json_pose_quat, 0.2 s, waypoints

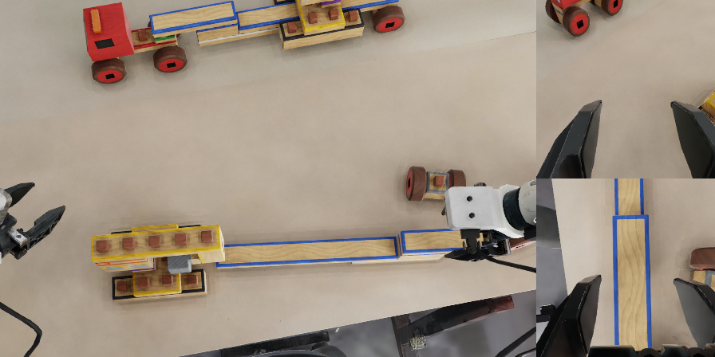R 248 -245 87, 1 49 -87, 100 -5 -1, 55. L 337 285 119, 65 -56 -51, -65 -76 0, 49. Camera 70 17 929, 31 -3 -95, -10 -100 0
{"right": {"position": [0.248, -0.245, 0.087], "rotation": [0.180, -0.702, -0.665, -0.181], "gripper": 0.055}, "left": {"position": [0.337, 0.285, 0.119], "rotation": [0.173, 0.815, -0.302, 0.464], "gripper": 0.049}}

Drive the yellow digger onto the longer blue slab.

{"right": {"position": [0.248, -0.245, 0.085], "rotation": [0.181, -0.703, -0.664, -0.182], "gripper": 0.056}}
